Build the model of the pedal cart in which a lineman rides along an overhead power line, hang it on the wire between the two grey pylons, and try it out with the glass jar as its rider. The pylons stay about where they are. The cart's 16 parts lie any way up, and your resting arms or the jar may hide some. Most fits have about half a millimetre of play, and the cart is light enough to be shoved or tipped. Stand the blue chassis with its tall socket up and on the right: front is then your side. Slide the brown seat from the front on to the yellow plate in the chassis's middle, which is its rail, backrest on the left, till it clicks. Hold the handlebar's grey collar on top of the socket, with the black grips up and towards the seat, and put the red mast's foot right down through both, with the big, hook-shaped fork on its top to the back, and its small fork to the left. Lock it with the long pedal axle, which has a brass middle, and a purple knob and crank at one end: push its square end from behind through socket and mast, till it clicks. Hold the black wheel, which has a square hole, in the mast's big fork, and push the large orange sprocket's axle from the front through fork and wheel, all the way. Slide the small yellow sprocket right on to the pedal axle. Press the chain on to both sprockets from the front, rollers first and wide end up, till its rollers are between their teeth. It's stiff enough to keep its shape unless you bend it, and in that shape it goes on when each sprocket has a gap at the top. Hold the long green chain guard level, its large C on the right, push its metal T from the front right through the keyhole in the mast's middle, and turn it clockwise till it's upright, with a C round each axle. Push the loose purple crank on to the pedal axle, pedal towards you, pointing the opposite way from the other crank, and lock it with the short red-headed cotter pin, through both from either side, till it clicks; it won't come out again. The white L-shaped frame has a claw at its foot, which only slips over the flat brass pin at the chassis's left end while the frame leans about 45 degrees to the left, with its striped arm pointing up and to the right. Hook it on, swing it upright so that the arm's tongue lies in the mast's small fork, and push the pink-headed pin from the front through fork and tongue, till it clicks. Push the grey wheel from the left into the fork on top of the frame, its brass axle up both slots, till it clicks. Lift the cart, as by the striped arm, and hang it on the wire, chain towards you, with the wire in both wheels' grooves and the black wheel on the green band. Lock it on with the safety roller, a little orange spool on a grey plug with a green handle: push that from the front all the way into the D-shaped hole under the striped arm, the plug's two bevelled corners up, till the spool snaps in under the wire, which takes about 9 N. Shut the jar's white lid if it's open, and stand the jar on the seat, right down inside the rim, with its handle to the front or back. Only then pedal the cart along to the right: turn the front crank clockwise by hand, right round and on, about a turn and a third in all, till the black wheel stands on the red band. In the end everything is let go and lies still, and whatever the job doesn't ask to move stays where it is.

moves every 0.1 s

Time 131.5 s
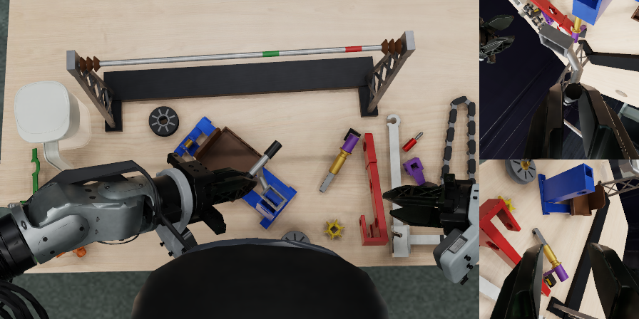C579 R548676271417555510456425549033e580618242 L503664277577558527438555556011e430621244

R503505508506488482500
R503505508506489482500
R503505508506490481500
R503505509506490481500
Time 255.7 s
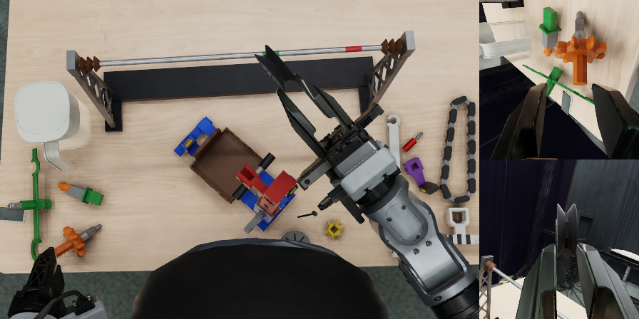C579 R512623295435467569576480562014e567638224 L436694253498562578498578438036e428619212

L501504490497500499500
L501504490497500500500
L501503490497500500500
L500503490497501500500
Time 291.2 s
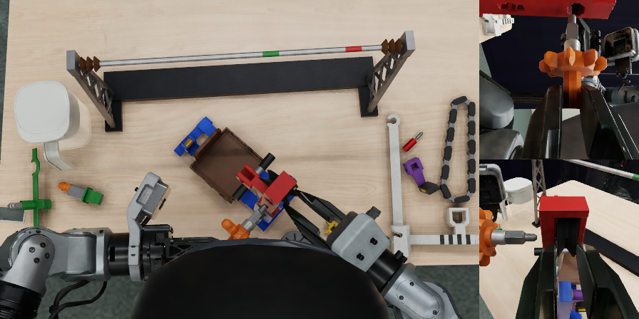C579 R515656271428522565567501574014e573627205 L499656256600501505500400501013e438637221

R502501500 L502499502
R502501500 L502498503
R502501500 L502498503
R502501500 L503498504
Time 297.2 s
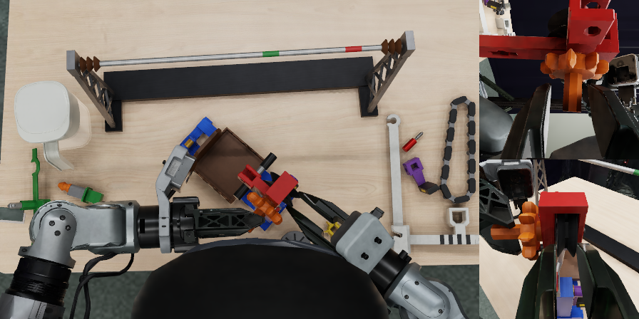C579 R516657270427525564567502575014e574626205 L507656264600503505503400500030e444643227

hold
L495498500
L490498499
L483498499
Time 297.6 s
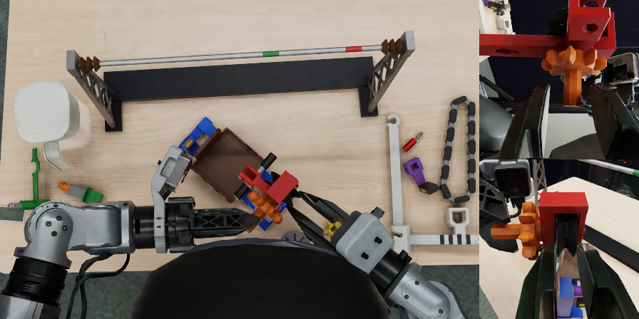C579 R516657271428525564567502574014e574626205 L505656264600503506503400500031e443642227

L479498499
L481498500
L485498500
L490498502502499503500
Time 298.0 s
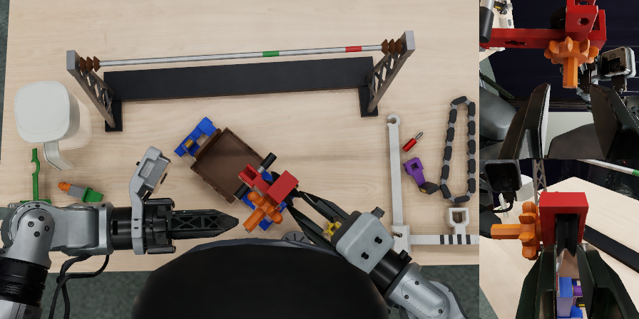C579 R516657271428525564567502574014e574626205 L499656263600503506503400500031e440639227

L492498504505497507500
L494494507509496512500
L494492509512496515500
L493491510513497517500
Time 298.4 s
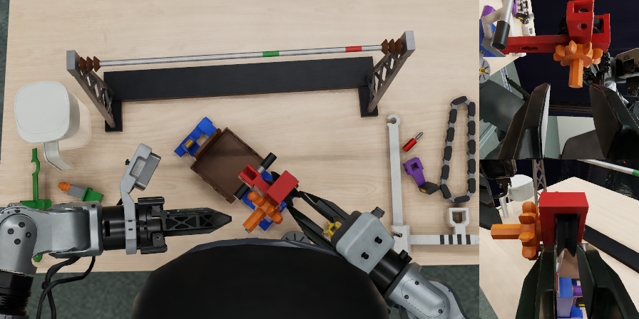C579 R516657271428525564567502574014e574626205 L497657264598517509518402492031e438638225

L493491510514497517500
L494491510514497516500
L495492510515497516500
L495493509515498516500
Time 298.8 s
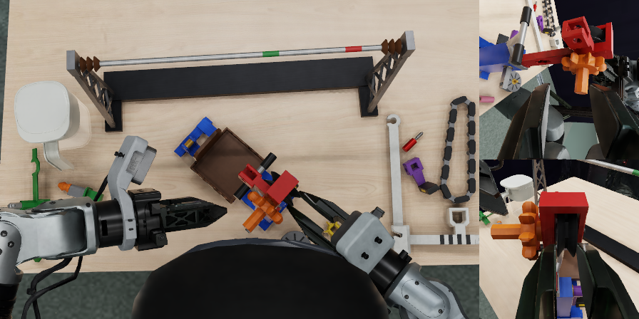C579 R516657271428525564567502574014e574626205 L495655267591538517542413475031e435635224

L495493509516499516500
L495494509516500516500
L495495508516501516500
L494496508517501516500
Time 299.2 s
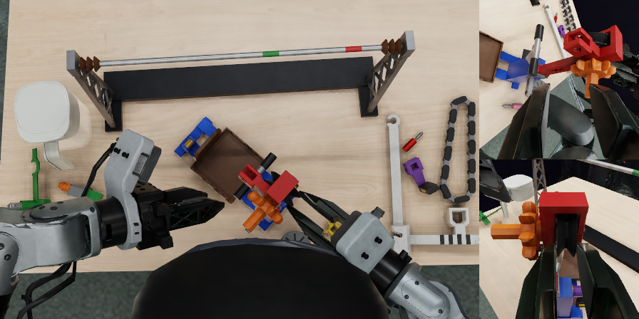C579 R516657271428525564567502574014e574626205 L493654270582552525557428460031e433633224

L494496509517501516500
L494497510518502516500
L495498510518503516500
L495498509518504516500e495494506
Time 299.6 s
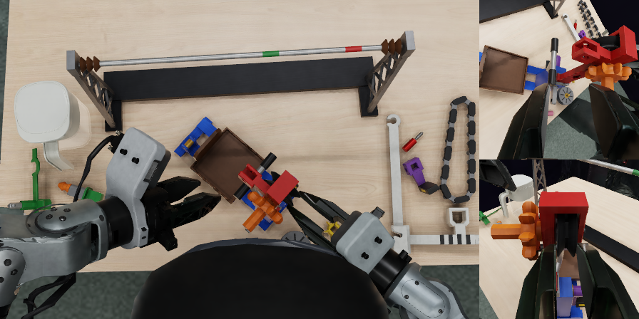C579 R516657271428525564567502574014e574626205 L492654272572560534567450445031e433632225

L495499508518505516500e495494506
L496499507518506515500
L497499508518506514500
L496500507517507515500
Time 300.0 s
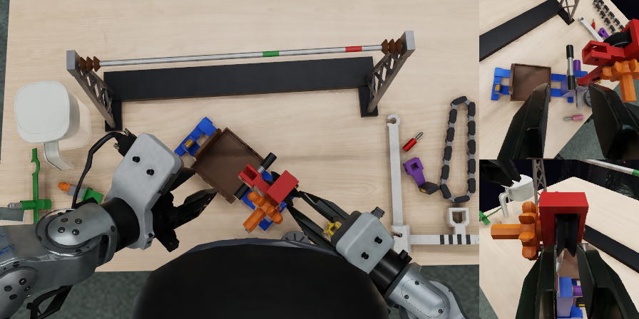C579 R516657271428525564567502574014e574626205 L491653274564564543570475432031e432631226

L496501507517507515500
L496502507518508515500
L497502507518509514500
L497501507518509514500
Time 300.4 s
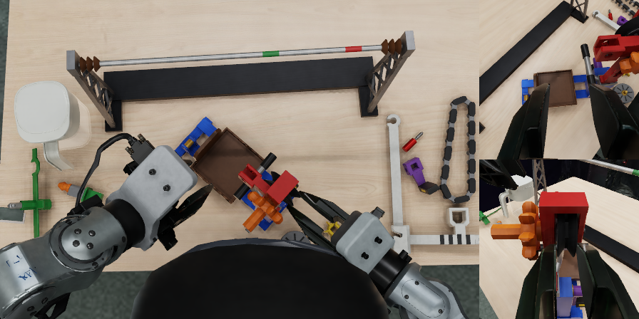C579 R516657271428525564567502574014e574626205 L490654276558564549565499424031e432630227

L498500506518510514500
L502499504518512512500
L506497504517513509500
L506497504517514509500
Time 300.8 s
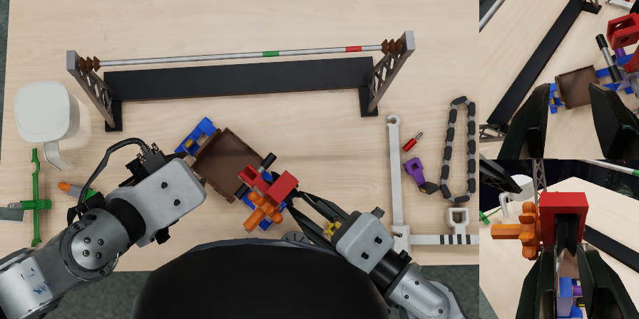C579 R516657271428525564567502574014e574626205 L488656279553563556553527420031e427621229

L504498503517515511500
L503499503518515511500
L502500504517515512500
L501502505516515512500
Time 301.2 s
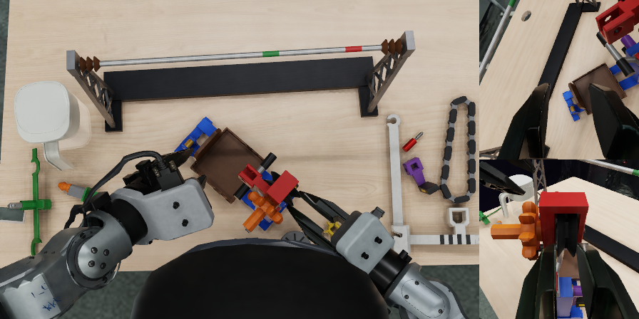C579 R516657271428525564567502574014e574626205 L489656280555559559534548419031e426618230

L499504506516515513500
L499505505515516512500
L499505505515516512500
L499506505514516512500
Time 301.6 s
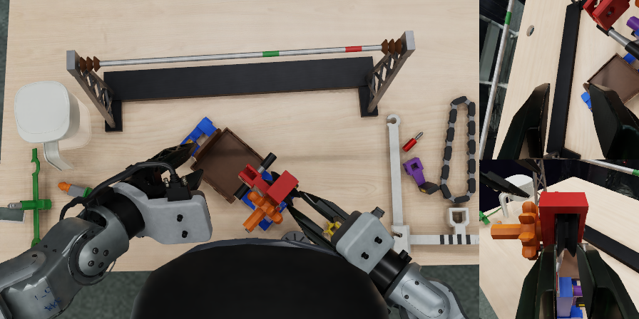C579 R516657271428525564567502574014e574626205 L488658282559556559513565425031e425616231

L499506504514517513500
L499507504514517513500
L498507504513517513500
L498508504512518513500
